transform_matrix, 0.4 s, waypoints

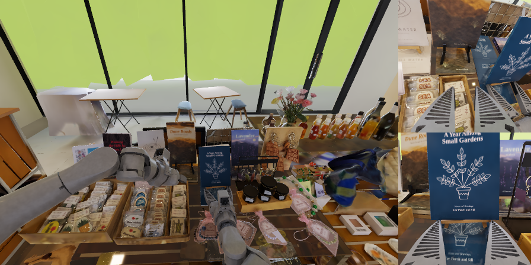R 602 -64 30, 96 5 -28, 6 -100 3, 105. L 571 113 119, 55 -27 -79, -14 -96 24, 45. Base. Camera 48 24 675, 87 0 -50, 0 -100 0
right matrix: 0.283 0.055 0.958 0.602 0.042 -0.998 0.045 -0.064 0.958 0.027 -0.284 0.030; gripper: 0.105
left matrix: 0.823 -0.138 0.551 0.571 0.023 -0.961 -0.275 0.113 0.568 0.239 -0.788 0.119; gripper: 0.045
base: 0.000 0.000 0.000

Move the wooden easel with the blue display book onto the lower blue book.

right matrix: 0.282 0.043 0.958 0.602 0.035 -0.999 0.035 -0.064 0.959 0.023 -0.283 0.030; gripper: 0.120
left matrix: 0.828 -0.128 0.545 0.571 0.035 -0.960 -0.277 0.114 0.559 0.248 -0.791 0.119; gripper: 0.046
